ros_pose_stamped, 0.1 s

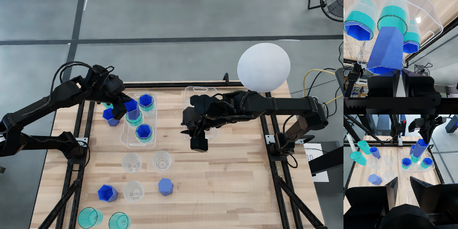R 7 -22 297, 6 67 -74, 100 -4 4, 26. L 168 199 226, 25 -66 -71, 92 39 -4, 3. Camera -285 20 1018, 43 0 -90, -1 -100 -1
right_pose: {position: {x: 0.0069, y: -0.0221, z: 0.2968}, orientation: {x: -0.669, y: -0.650, z: -0.273, w: 0.235}}
right_gripper: {position: 0.0260}
left_pose: {position: {x: 0.1682, y: 0.1987, z: 0.2262}, orientation: {x: 0.505, y: 0.774, z: -0.227, w: 0.307}}
left_gripper: {position: 0.0034}

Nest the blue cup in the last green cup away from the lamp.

right_pose: {position: {x: 0.0061, y: -0.0249, z: 0.2962}, orientation: {x: -0.671, y: -0.650, z: -0.271, w: 0.233}}
right_gripper: {position: 0.0266}
left_pose: {position: {x: 0.1700, y: 0.2020, z: 0.2238}, orientation: {x: 0.496, y: 0.779, z: -0.228, w: 0.307}}
left_gripper: {position: 0.0000}
